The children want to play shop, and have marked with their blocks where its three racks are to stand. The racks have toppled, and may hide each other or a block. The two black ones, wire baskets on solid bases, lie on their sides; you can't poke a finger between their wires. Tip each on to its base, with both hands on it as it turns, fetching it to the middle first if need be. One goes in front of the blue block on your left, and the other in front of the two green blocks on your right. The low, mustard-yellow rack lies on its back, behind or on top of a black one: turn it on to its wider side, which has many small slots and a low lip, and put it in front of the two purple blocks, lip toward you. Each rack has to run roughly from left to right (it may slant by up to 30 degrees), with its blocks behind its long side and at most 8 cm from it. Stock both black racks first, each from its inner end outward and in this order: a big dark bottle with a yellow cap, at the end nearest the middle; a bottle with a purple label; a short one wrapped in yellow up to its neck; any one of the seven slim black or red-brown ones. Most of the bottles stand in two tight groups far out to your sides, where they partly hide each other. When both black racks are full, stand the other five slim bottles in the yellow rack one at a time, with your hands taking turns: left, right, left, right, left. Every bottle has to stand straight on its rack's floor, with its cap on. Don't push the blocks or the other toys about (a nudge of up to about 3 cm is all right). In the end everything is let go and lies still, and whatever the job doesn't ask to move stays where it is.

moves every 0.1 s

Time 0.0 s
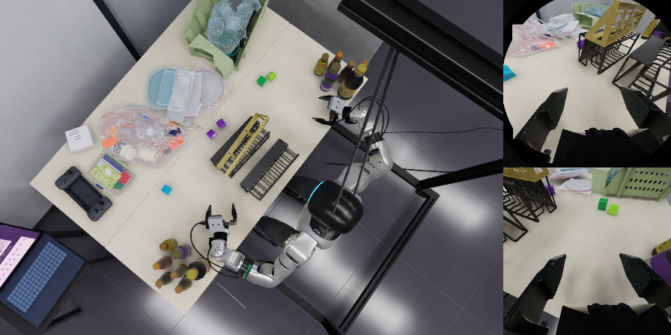C582 R564841356416544531531494595080e616815298 L474839262500536593599486505080e515819200

R497501496502498500460 L501500500500500501460
R494501491503497499460 L502500500501500501460
R487503479507493499460 L505501501502501503460
R480504470511489498460 L507501501503501505460
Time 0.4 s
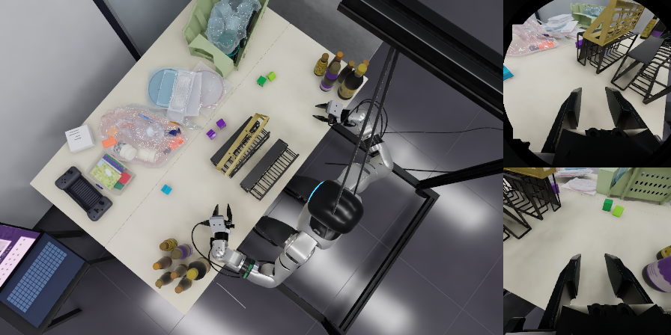C582 R562842352415543529527489596027e617815296 L476839263501535594599487504027e517820200

R476504465514487498465 L509501501503501507465
R474503464514486498481 L510500501504501509482
R480502472511489499500 L508499501503502508500
R482502472510488500500 L510499502504502509500
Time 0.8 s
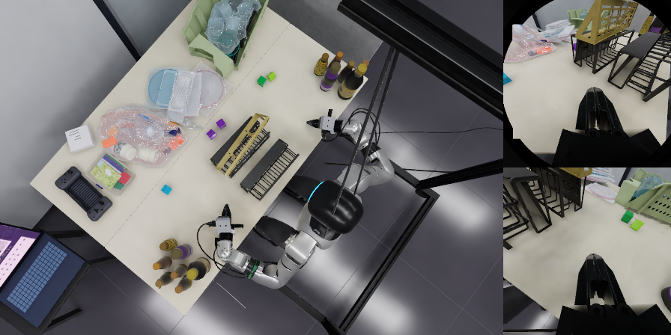C582 R555844341412541523513474596000e617817290 L479840263499531595600495502000e521822199

R482503469511486500500 L513500502505502510500
R484502469511483502500 L516502502506502511500
R488500472510481504500 L516501502506502512500
R493500476507480505500 L518502501507502510500
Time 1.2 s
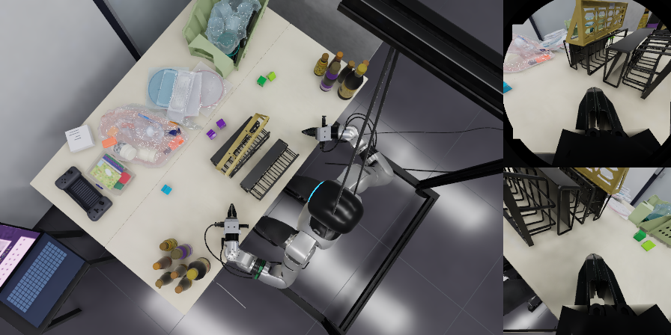C582 R550844332408537510495462592000e617818289 L484841263498525597600506501000e527824199

R495500478506480505500 L521502501507502509500
R496500479506480506500 L525504500508502507500
R497499479506480506500 L527504499509502505500
R498499485503487505500 L519502500506502503500
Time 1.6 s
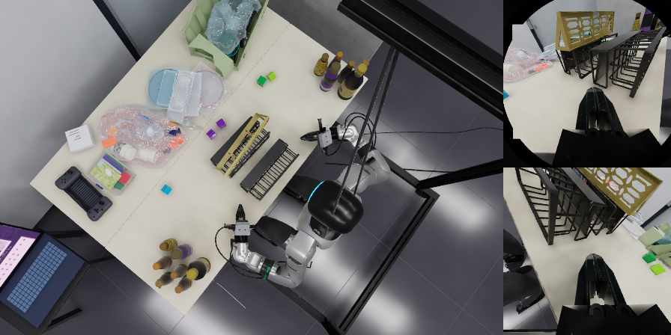C582 R549844326405531491477454586000e615819292 L491843263497515599599513501000e535826199

R499499486503488504500 L518503500505502501500
R498499487503488504500 L519504500504502499500
R498499487503488504500 L520505500505501498500
R499499491501492503500 L513503500503501499500
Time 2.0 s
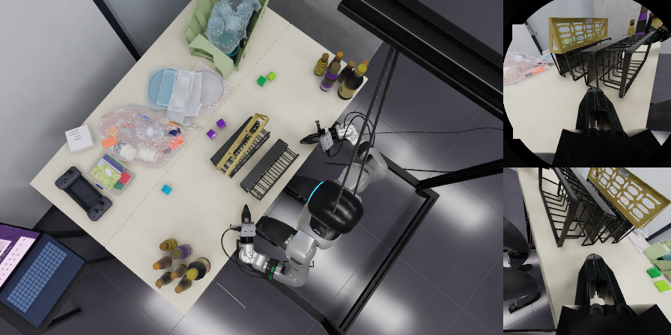C582 R548843322406528480468449580000e613820294 L496843263497509600599514501000e539827199

R499500490501493503500 L511503501503501499500
R497499490501493503500 L511503501
R497499489502492503500 L513504501502501498500
R497499489501493503500 L512503501502501499500
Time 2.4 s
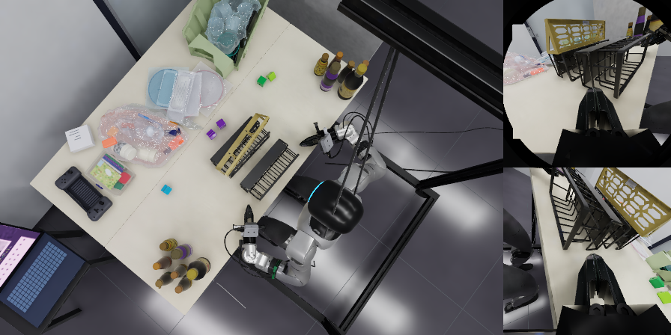C582 R548843319407527473463446575000e612820295 L499844263497507600599513502000e541827200

R496499490501494502500 L511502502
R495499490500495502500 L510503502501502499500
R496499492500496502500 L508503502
R497499494 L506502502
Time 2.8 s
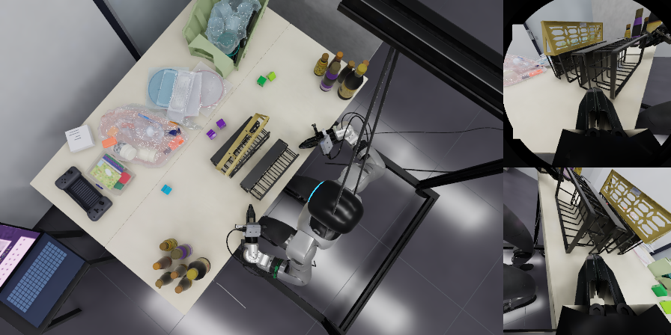C582 R547843317408526469460444573000e611821295 L500844263498506600599514501000e542828200

R498500496 L505502501
R499500497 L505501501
R499500498 L505501501
R499500498 L505501501
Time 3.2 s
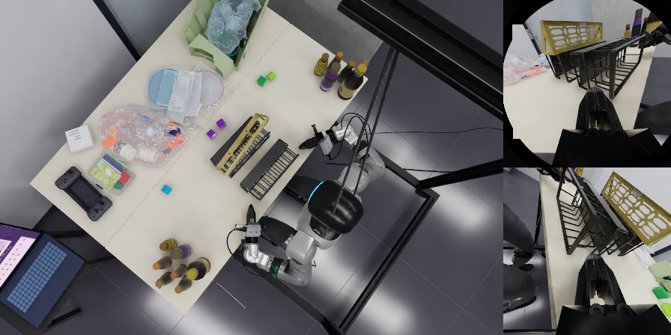C582 R547843316409525468459444572000e611821295 L501844263499506600599513501000e542828200

L504501501
L502500501
hold
hold
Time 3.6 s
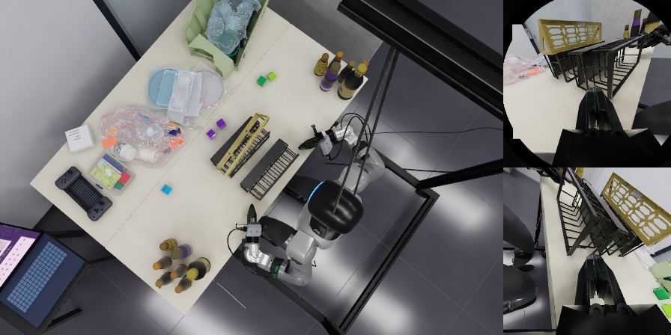C582 R546843316409525468460444572000e611821295 L502845263499505600599513500000e543828200

hold
R497500499 L502500504
R495501497 L504500507
R490502493500500499500 L506500511500499500500
R488502491 L507500514
